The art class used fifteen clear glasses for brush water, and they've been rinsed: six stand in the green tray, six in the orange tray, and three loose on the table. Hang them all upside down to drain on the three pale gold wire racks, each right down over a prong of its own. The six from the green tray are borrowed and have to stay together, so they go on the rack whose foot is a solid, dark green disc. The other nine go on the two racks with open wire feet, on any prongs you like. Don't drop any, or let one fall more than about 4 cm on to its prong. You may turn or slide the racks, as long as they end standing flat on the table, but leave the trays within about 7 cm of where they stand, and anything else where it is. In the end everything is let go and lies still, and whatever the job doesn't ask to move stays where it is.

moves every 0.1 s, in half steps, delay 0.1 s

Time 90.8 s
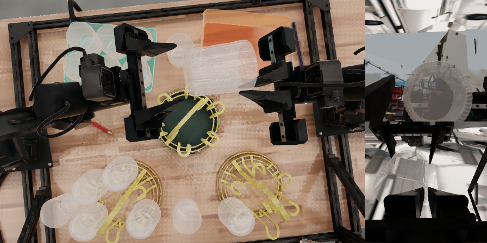C587 R519598269408462490512499401004 L497595275584446511513500401079

R502496500
hold
hold
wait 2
L506502501500498498500
L512504501
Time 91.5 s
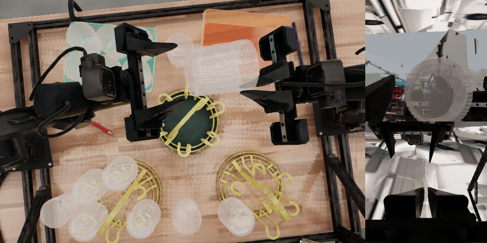C587 R520598269408462490512499401004 L498595275584446511513500401079

L516504501500498498500
L516504501500496498500
L514502501
L516502501
L514500503
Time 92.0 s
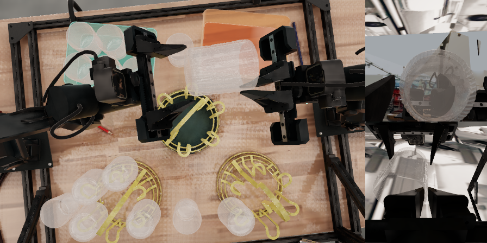C587 R520598269408462490512499401004 L501597275583445513515500401079

L512500503
L510500501
L510500501
L510500503
L510500503
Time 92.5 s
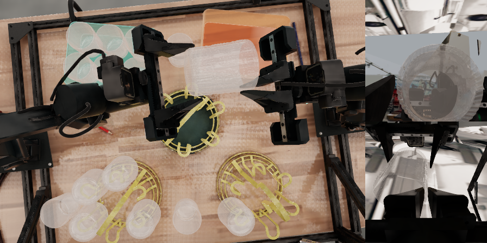C587 R520598269408462490512499401004 L504597275582445513515500401079

L506502501
L502500500500500500478
L502500502500500500478
L500498500500500500486
L500498500502500500487
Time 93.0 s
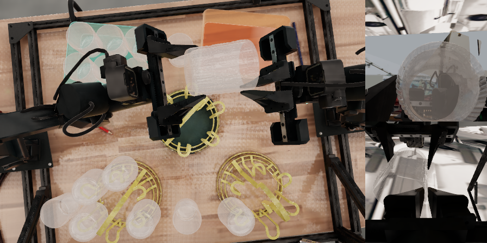C587 R520598269408462490512499401005 L505597275582445513515500401071

L500500500500500500487
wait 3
R500500498500500500526
R502500500500500500526
R512502501500500500520 L496500500
R518506504 L492496497
R530508505 L487498493
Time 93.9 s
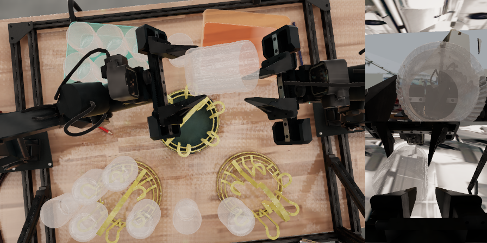C587 R521597269409461490511500401029 L506598276583446513515500401071

R540508506 L481498488
R538508505 L485510469502502504490
R534506501 L490518451503504508490
R526504498 L504526436505506516490
R520504498 L514528435504508522490
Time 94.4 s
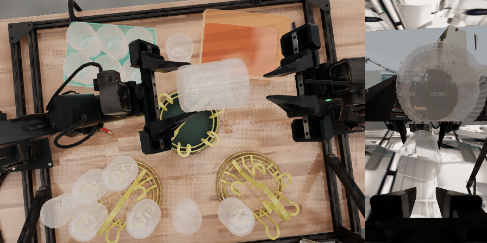C587 R530598270409461490511500401029 L503600268586449510513502401071

R512504497 L512522451502506520490
R512502497 L516524451504508522490
R514502497 L521526446504510526490
R510502497 L516520455504510520490
R510500497 L518522457504510522490
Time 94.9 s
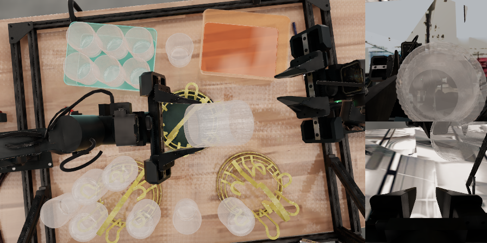C587 R534598270409461490511499401029 L507608254595469502505507400071

R512500497 L524526452505510529490
R508502497 L519518462504508520490
R508502497 L519518466504508520490
R510500497 L524522456505510529490
R512502497 L529530446507514537490
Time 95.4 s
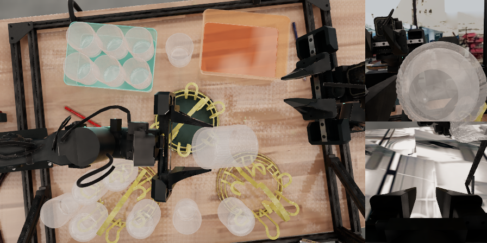C587 R536598269409461490511499401029 L512614244599489494495510401071

R510502497 L529530450507514535490
R510502497 L528528456505512535490
R508504499 L528528456505514535490
R506504499 L526526460505514535490
R504502498 L523526464507514535490
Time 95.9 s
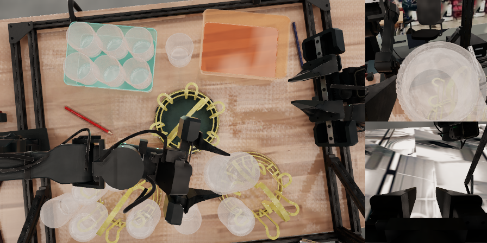C587 R539598268409461490511499401029 L519623232596522482480511403071

R504502498 L523522466507514535490
R504502498 L521522470507514537490
L519522472505514537490
L516520475505514535490
L516518477505512531490
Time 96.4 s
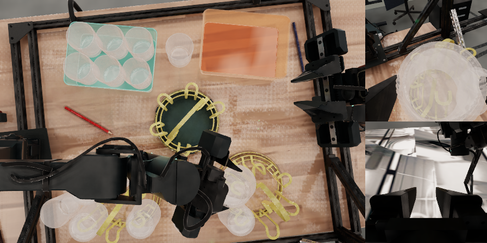C587 R540598268409461490512499401029 L524629224581552474465507406071

L514516481506510527490
L507508489503506516490
L507506491501504508490
L507508491
L507506493502502502490
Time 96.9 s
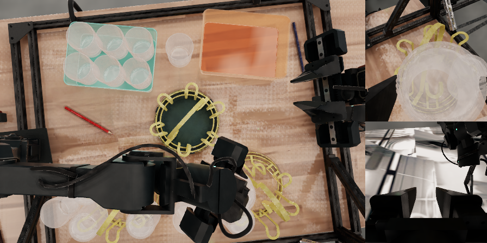C587 R540598268409461490512499401029 L527633221570565470459503409071

L505506494
L505504494
L504504496
L504506496
L502506498
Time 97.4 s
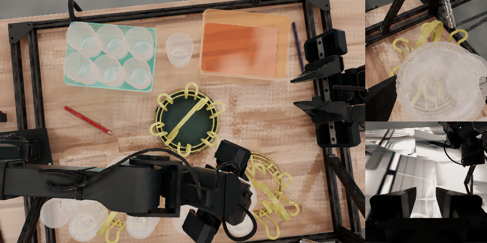C587 R540598268409461490512499401029 L528635219569566470458503409071

L500504500
L500502500
hold
L502496498
L500494498
L500496500
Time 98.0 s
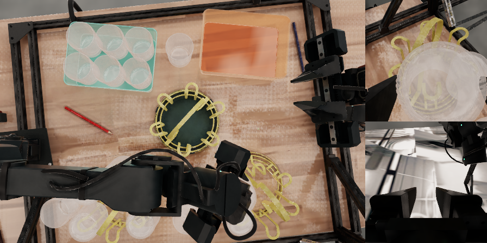C587 R540598268409461490512499401029 L528637219568567470458503409071

hold
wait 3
L504508500500500502490
L508518499
L512536499499500506490
L514548499501500508490
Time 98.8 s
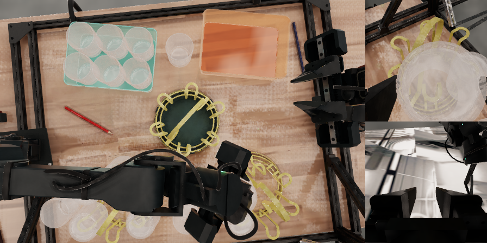C587 R540598268409461490512499401029 L529638219568567470458503409071

L512550499501500508490
L510548497501500508490
L508546499499500506490
L508542501499500506490
L506538501501500506490
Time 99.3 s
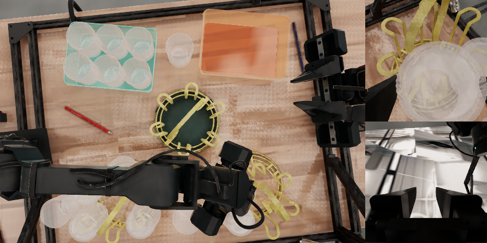C587 R540598268409461490512499401029 L532650219564571471458500409071

L504534500
L502520500
L502518500500500504490
L502520500
L500516500
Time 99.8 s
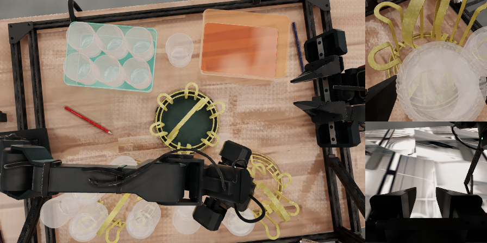C587 R540598268409461490512499401029 L532657219561574471458499409071

L500516500500500502490
L502514500
L500510500500502502490
L500508500
L500508500
